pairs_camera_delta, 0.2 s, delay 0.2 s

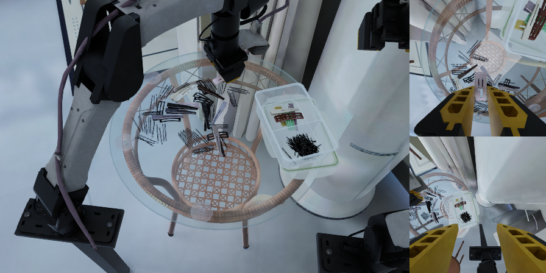R 312 -156 564, 7 11 99, 99 7 -8, 60. L 49 -147 786, 6 49 87, 47 75 -46, 17. Camera 695, 0 -55 -84

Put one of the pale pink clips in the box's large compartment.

R: position x=+0 y=+0 z=+0 rotation rx=+0.0 ry=-0.1 rz=+0.0 grip=-1 | L: position x=+73 y=+19 z=-15 rotation rx=+2.8 ry=+5.1 rz=-7.3 grip=-3
